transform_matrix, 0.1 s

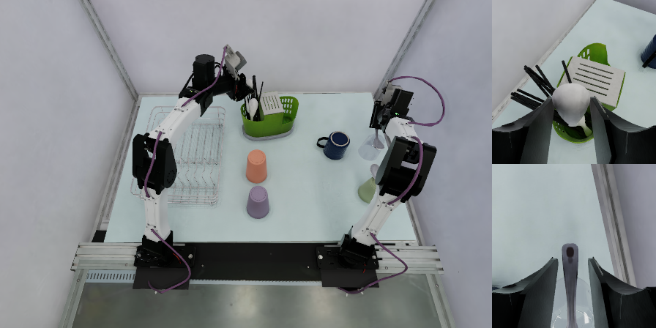R 502 -488 107, 74 -20 -64, -20 -98 7, 32. L 536 24 270, 53 -82 -23, -84 -54 -2, 38. Camera -188 7 960, 50 3 -86, 1 -100 -2
right matrix: 0.643 -0.199 0.739 0.502 -0.074 -0.977 -0.198 -0.488 0.762 0.073 -0.643 0.107; gripper: 0.032
left matrix: 0.103 -0.840 0.533 0.536 -0.203 -0.543 -0.815 0.024 0.974 -0.025 -0.226 0.270; gripper: 0.038

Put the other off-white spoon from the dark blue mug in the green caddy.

right matrix: 0.663 -0.197 0.722 0.500 -0.083 -0.978 -0.191 -0.486 0.744 0.067 -0.665 0.093; gripper: 0.031
left matrix: 0.195 -0.839 0.508 0.553 -0.237 -0.543 -0.806 0.019 0.952 0.036 -0.305 0.207; gripper: 0.000
